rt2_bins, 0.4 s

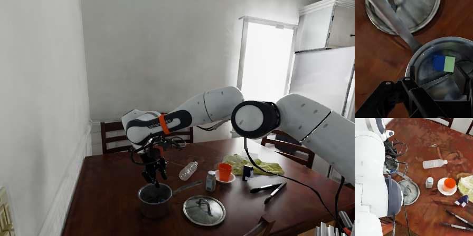R 677 27 131, -39 -20 -90, -14 98 -16, 57. Camera 182 574 601, 59 -78 -22, -79 -61 3

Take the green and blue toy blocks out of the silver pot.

0 131 135 123 129 122 123 90
